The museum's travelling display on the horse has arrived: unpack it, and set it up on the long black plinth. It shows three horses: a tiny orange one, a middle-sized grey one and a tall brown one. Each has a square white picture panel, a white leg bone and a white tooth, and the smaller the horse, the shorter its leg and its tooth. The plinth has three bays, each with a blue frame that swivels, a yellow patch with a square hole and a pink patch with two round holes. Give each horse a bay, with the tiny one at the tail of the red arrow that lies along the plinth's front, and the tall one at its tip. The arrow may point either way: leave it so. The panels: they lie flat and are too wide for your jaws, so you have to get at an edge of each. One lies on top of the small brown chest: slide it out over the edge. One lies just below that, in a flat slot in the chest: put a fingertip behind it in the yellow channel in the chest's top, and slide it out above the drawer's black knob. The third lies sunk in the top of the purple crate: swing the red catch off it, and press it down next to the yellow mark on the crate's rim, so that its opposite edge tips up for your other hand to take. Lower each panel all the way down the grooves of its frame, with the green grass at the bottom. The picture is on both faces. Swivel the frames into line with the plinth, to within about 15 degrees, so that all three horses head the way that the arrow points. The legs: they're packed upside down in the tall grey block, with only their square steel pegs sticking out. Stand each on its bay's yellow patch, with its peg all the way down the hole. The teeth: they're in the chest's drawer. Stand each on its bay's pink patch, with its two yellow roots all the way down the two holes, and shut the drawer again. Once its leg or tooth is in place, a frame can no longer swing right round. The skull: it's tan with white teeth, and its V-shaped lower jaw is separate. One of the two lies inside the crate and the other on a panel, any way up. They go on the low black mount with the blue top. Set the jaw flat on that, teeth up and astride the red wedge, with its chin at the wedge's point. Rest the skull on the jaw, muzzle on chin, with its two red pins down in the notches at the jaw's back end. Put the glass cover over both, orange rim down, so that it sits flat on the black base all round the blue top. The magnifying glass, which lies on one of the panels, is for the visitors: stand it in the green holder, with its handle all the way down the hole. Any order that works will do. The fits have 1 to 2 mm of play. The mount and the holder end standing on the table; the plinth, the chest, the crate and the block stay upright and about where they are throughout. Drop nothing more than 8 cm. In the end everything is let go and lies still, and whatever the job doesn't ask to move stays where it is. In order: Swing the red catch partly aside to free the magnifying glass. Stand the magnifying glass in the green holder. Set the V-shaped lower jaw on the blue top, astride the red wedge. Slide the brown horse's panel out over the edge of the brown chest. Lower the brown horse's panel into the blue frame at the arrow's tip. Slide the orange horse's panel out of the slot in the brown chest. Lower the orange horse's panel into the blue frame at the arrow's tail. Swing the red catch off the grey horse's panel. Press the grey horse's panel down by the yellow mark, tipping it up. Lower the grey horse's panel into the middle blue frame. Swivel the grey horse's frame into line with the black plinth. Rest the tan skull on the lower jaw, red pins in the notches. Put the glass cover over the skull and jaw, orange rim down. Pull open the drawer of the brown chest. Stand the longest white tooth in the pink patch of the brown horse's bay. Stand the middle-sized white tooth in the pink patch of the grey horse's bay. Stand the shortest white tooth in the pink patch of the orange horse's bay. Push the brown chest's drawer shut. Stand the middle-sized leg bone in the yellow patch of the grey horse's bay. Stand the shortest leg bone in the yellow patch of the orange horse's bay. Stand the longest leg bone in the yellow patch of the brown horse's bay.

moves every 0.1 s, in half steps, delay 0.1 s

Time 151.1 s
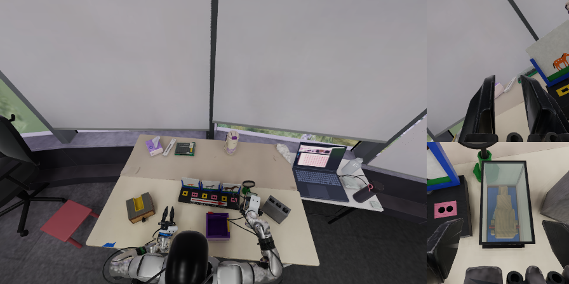C547 R559731343519570569596502472080e563703271 L448720337505466594582555515025e411711273

R503500500 L430528472456470447505
L428536467457470445507
L428540467460470445505e488472453
Re492518503 L426548466464468446508e493478452
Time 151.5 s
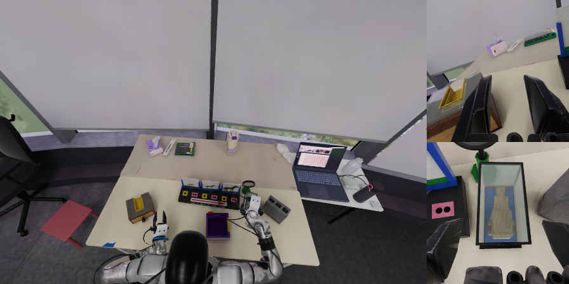C547 R560731343520570569596501472080e563703271 L435726332480496598592533520033e408706267

Re492520503 L427552469469468447506
R503496500 L427560469475470452505
R504496501 L424570466477470456500
L437564470483476467500
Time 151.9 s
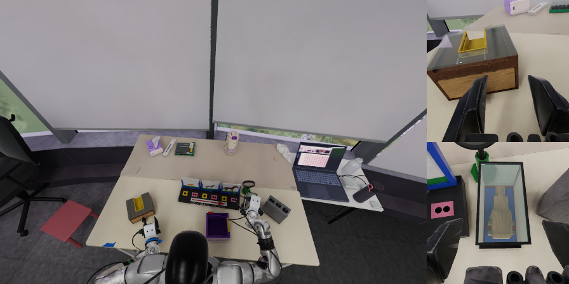C547 R560731343520570569596501472080e562705271 L423734328465520592594512533040e407702260

L450552476487482476500
L472530484493490486500
Re494512500 L489516488495496493500
Re494512500 L499508492
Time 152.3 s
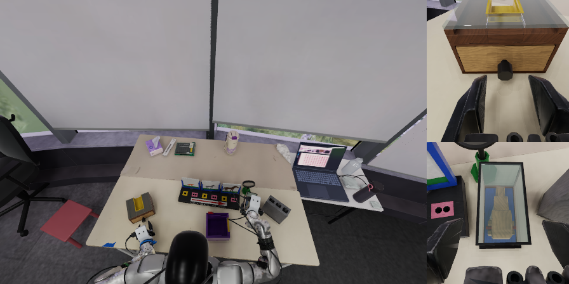C547 R560731343520570569596501472080e562705272 L413743324459533585590500544041e407701258

L501508490
L501506490
L501506490
L501504493
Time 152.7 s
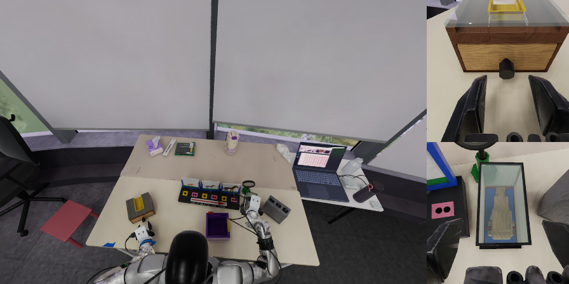C547 R560731343520570569596501472080e562706272 L413744324459534585590499544041e407701258

L503502497
L503502497
hold
hold
hold
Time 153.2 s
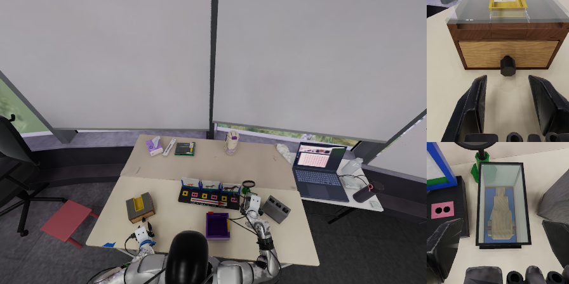C547 R560731343520570569596501472080e562706272 L413744323459534584590500544041e407701258

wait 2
L492508519
L485514537
L476520543
L475520539
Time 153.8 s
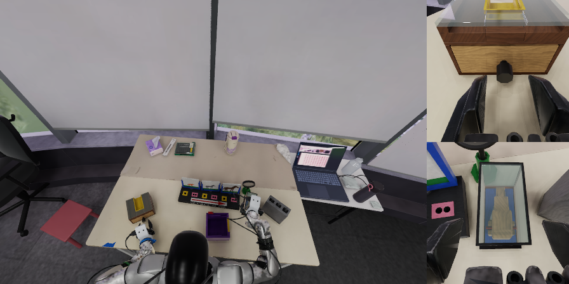C547 R560731343520570569596501472080e562706272 L412745327460534585590499543041e407703259

L481514523
L487506510
L492500503500498500460
L495498503500498500460
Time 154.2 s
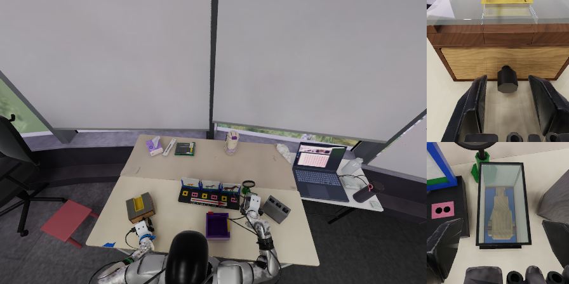C547 R560731343520570569596501472080e562706272 L410748330460535585590499543041e407704261

L493498505502498501475
L496498505502498501483
L495498503502498501483
L496498502500498500483
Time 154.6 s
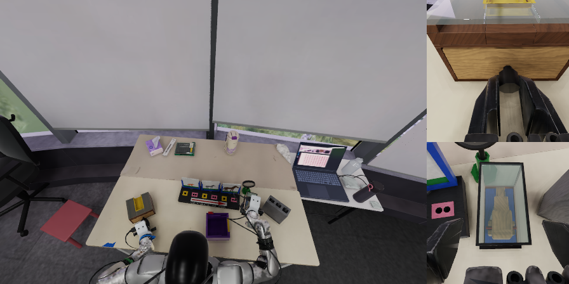C547 R560731343520570569596501472080e562706272 L410748331459535585590499544018e407704261

L505498485
L513498469
L525498453
L530498447
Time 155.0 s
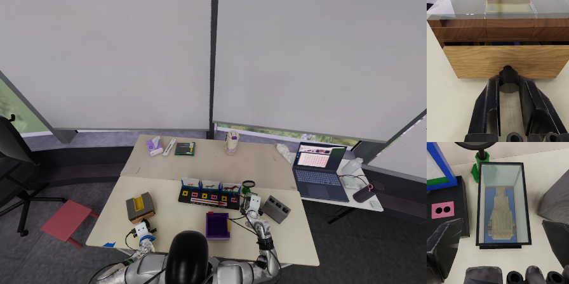C547 R560731343520570569596501472080e562706272 L411748328459535584590499544018e408704260

L530498444
L530498444
L531498442
L531498442
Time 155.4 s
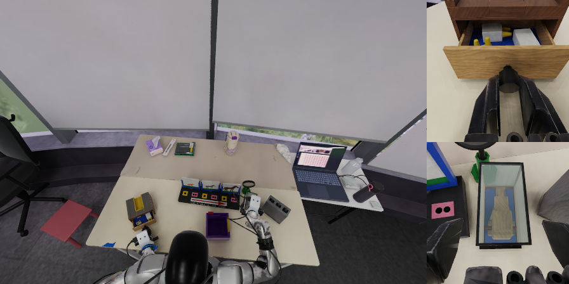C547 R560731343520570569596501472080e562706272 L415748318459535584590500544018e409704254

L528498445
L527498450
L519498466
L513498482
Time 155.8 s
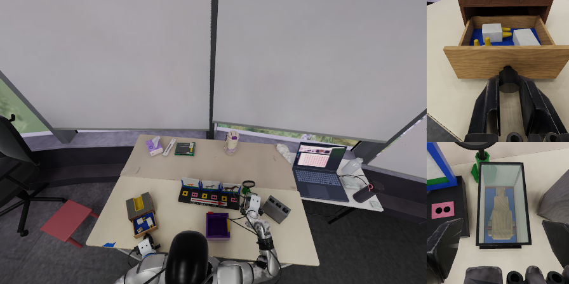C547 R560731343520570569596501472080e562706272 L419748310459534585590500544018e411704249

L508498491500500500523
L506498492498500499523
L506502492500502497518
L506504492
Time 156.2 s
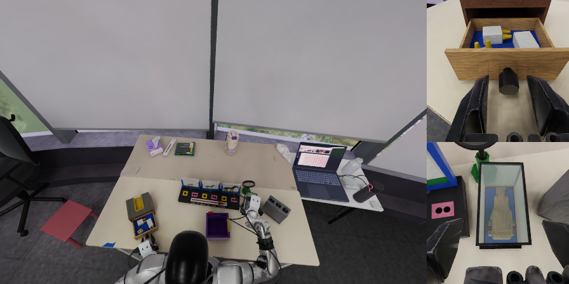C547 R560731343520570569596501472080e562706272 L420747309458533585590500544038e411704248

L504504493
L504502495
L503502497
L508480488
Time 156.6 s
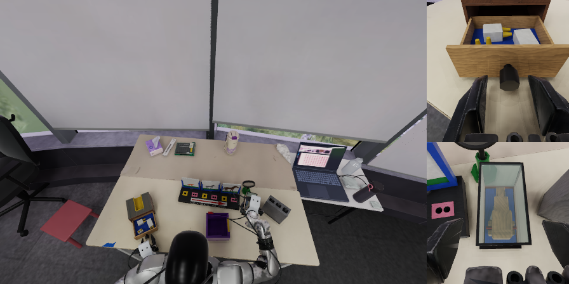C547 R560731343520570569596501472080e562706272 L420748308459534585590499544040e411704248

L513458479
L533440520497502500500
L549434566496506499500
L563440598492508501500
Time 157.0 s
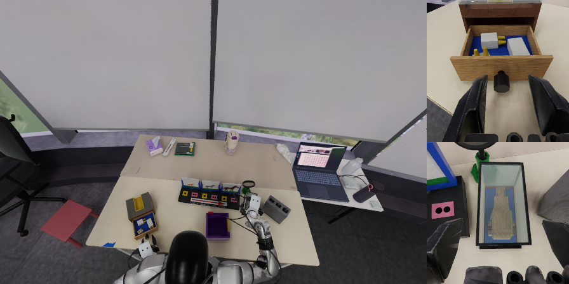C547 R560731343520570569596501472080e562706272 L424740309460534585591499542040e410702249

L565448603487510500500e505556586
L567454607484510500500e519566608
L565456605483510501500
L554456604478518505500
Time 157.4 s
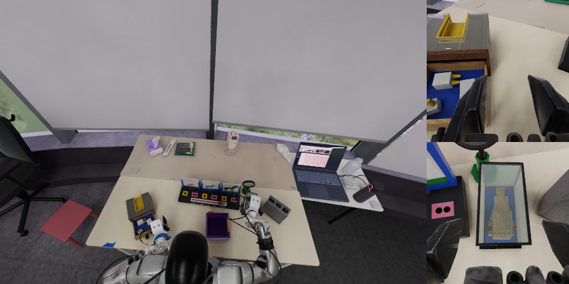C547 R560731343520570569596501472080e562706272 L435731327465537586592499538040e410709263

L537464595471522504500
L481490534463528503500
L436512480462534499500
L416514441464538496500
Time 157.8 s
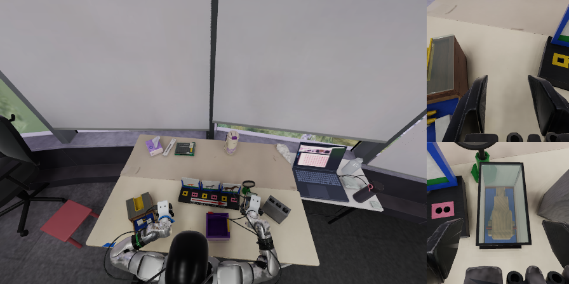C547 R560731343520570569596501472080e562706272 L438727341477554581597509522040e409703280

L435488450478542486500
L449468464487544484500e505456386
L437460470492544494500
L430476453483546501505
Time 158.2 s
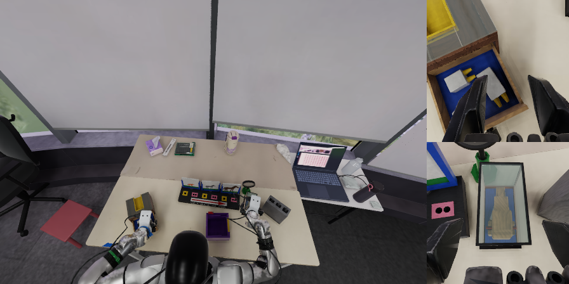C547 R560731343520570569596501472080e562706272 L425734325499574567600503497040e404683257

L424494435473544504505
L433496446478534505500
L443494459483526504500
L466490484495514503500
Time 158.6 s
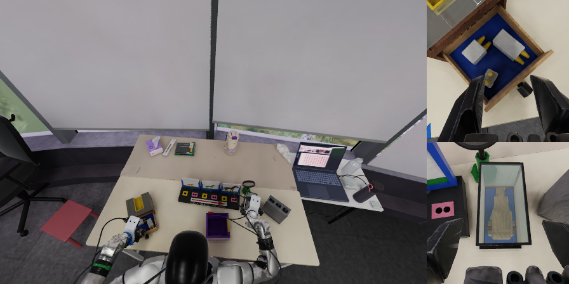C547 R560731343520570569596501472080e562706272 L415734314515583553596500474045e406681248

L477488502
L491486511506500502500
L491488511
L491488511504496501500
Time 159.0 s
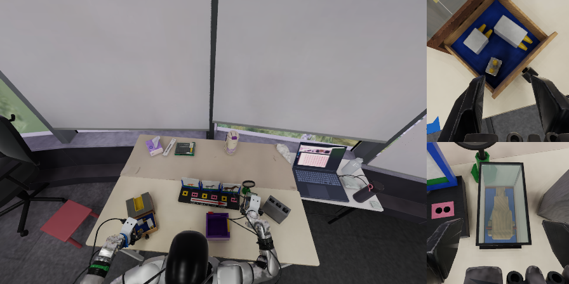C547 R560731343520570569596501472080e562706272 L413735310518586548594499466045e407680247

L491488511
L494492508
L499494504
L500496503
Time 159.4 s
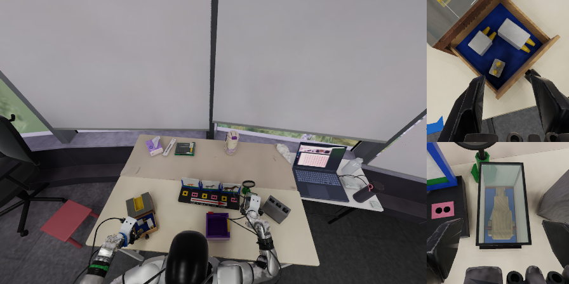C547 R560731343520570569596501472080e562706272 L412734311517585549595500467045e407680247

hold
hold
hold
L509494511511508496500
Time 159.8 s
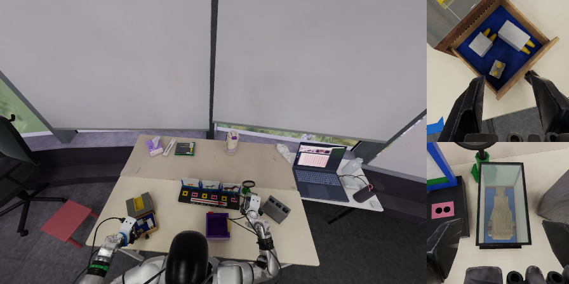C547 R560731343520570569596501472080e562706272 L412733311517585550595500468045e407680247

L517488520523514491500
L530480536540530487500
L537476542550542487500
L540478542552556492500
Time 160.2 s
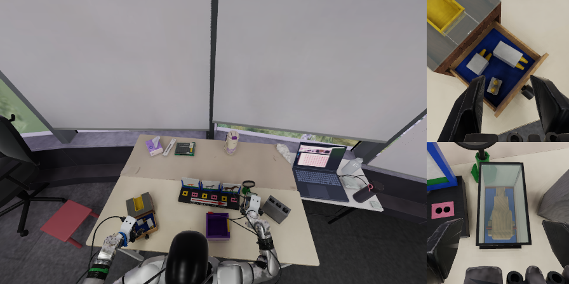C547 R560731343520570569596501472080e562706272 L414731315525577559592500461045e407682245

L538482535549564497500
L530490526540572508500
L524498518535578517500
L516508509526580528500
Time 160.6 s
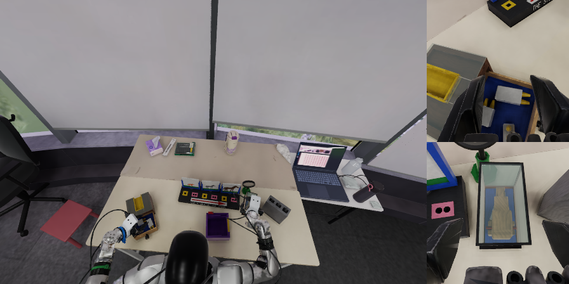C547 R560731343520570569596501472080e562706272 L421725324554554565568517429045e406692250

L512514505521582534500
L506520500513580540493
L500524497511578543493
L494532492505576549494
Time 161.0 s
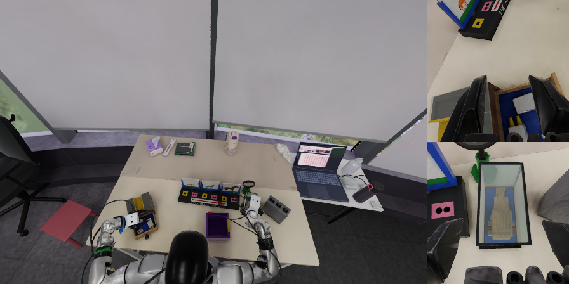C547 R560731343520570569596501472080e562706272 L424725327570557542521539411040e405697265

L488536492501574554500
L484540491496572560500
L479542490494568563500e510464577
L475546489490564567500
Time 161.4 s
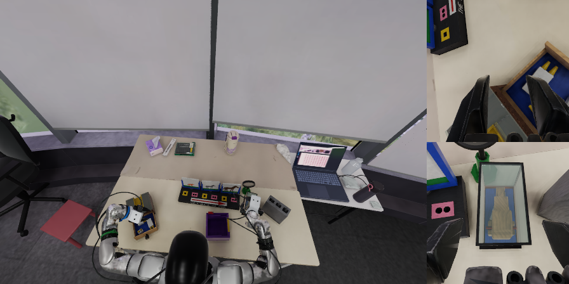C547 R560731343520570569596501472080e562706272 L423729329562577515468542415036e406697281

L473550488485562566500
L474550491483558567500
L468548491483552567500
L475550489485536548500
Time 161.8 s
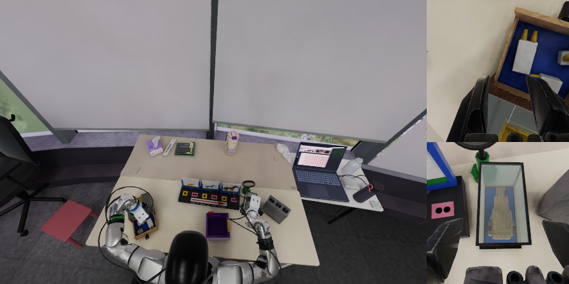C547 R560731343520570569596501472080e562706272 L420736329529595493427518434036e409692292

L485548490491522529500
L494540492497510513500
L495532496501504508500e500492503
L502516501e500486503
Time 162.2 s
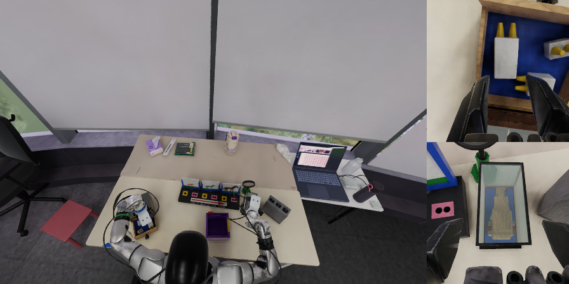C547 R560731343520570569596501472080e562706272 L417744327512598486418501443036e411693295

L497506500
hold
L497496503
L497494503
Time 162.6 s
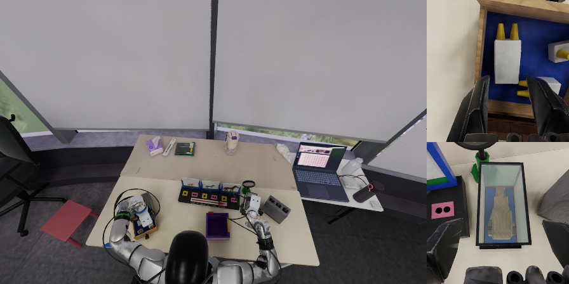C547 R560731343520570569596501472080e562706272 L418746327511598486418500443036e411692295

L497494503
L499496502
hold
hold
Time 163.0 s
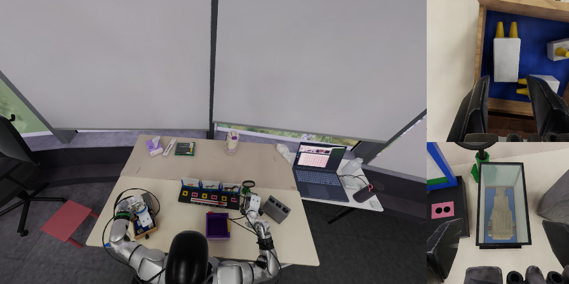C547 R560731343520570569596501472080e562706272 L417746327510599486418500443036e411692295

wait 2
L502502501
L502504501
L500504503
L503502503
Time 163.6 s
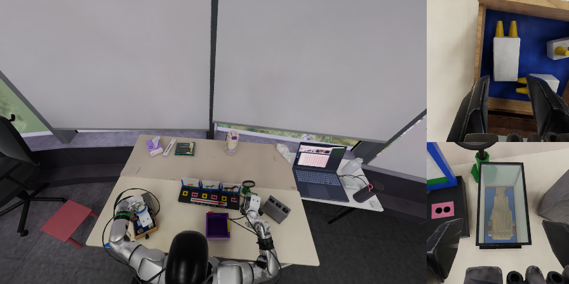C547 R560731343520570569596501472080e562706272 L417746327509599486418500443036e411692295

hold
hold
hold
L501506498
L503512497
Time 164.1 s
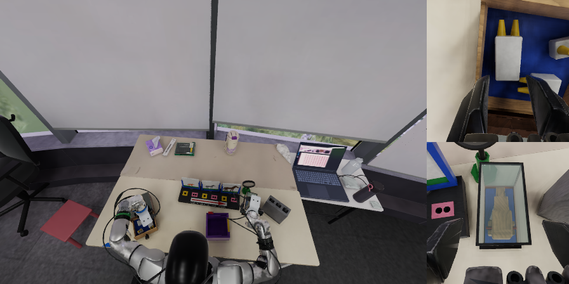C547 R560731343520570569596501472080e562706272 L417746328510599487418500443036e411692295

L503516497498502499500
L503516497
L501510498
Le499492502
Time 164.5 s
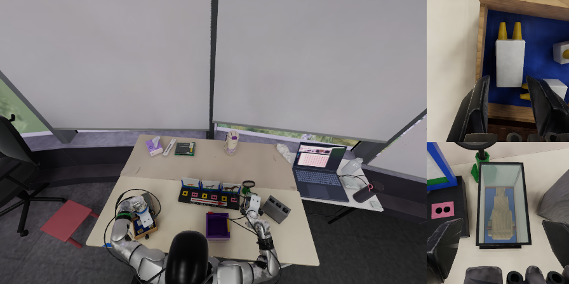C547 R560731343520570569596501472080e562706272 L418748327510598486417500444036e411693295

Le497492500
L498502496
L498502496
hold
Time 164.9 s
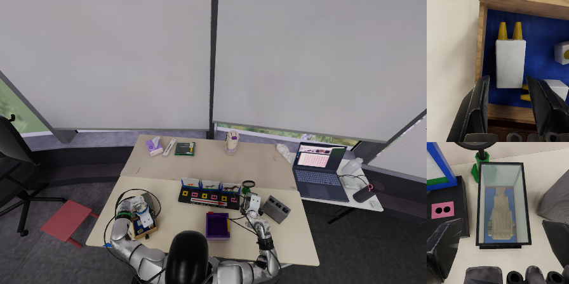C547 R560731343520570569596501472080e562706272 L418749327510598486417500444036e411692296

hold
hold
hold
R490496499511492491500 L500504500
R480490499518486481500 L501506498
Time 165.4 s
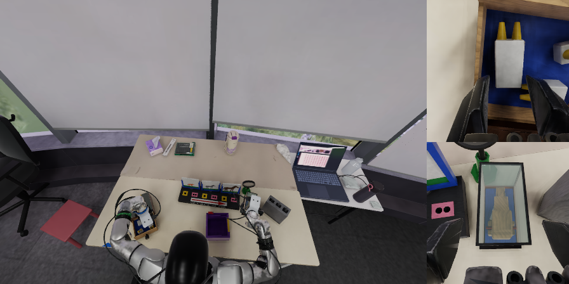C547 R560731343520570569596500472080e561707271 L418749327510598486417501444036e411692295

R463478500533476465500 L500506497
R453468502543468453500 L498504499
R446464501549462445500 L500502500502502501464
R442460503552460445500 L500502500500502500464
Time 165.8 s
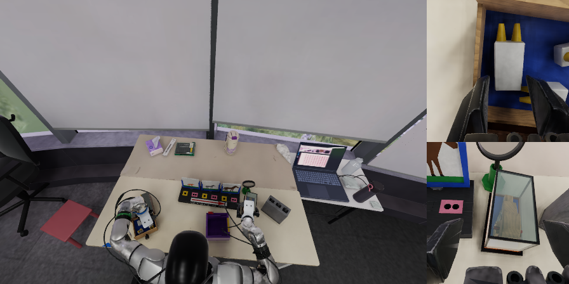C547 R555730342522556580598487483080e561709266 L418749327510598486417501444036e411692295

R438458502552460445500 L500476500500500500477
R435460500552458445500 L500450500500500500477
R432464497551456443500 L516430500500500494477
R431468494551456443500 L530424502499500489490
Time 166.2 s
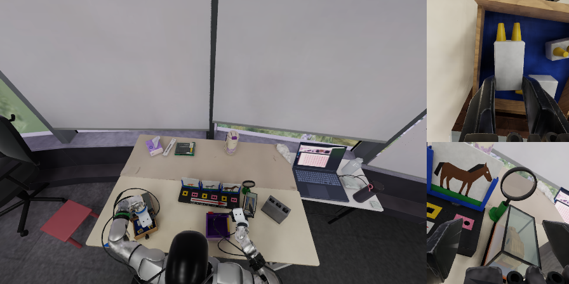C547 R545723342512518598589455497080e560710258 L417744327510599486417500444024e410690295

R431474491549458442492 L569458506496496471490e502470504
R431480489546458442492 L600492509496492455490e507492511
R431482486546458442490 L617512505492486448490
R432484484545458444494 L621512503490484444490
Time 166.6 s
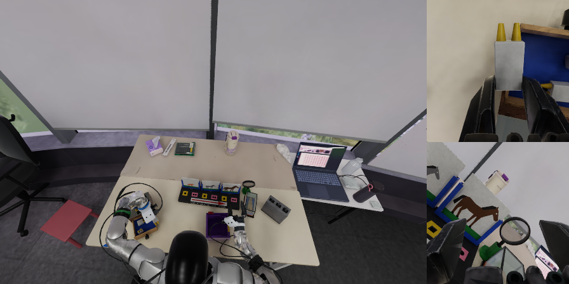C547 R535717342490487599569427498072e560710258 L429738329527595486420514442024e410686295

R433486483545458444492 L622500504488484443490
R435488484545458444494 L620492505487482441490
R436490482544458443492 L615482504484480442490
R437492481542460444494 L612476504481478442490
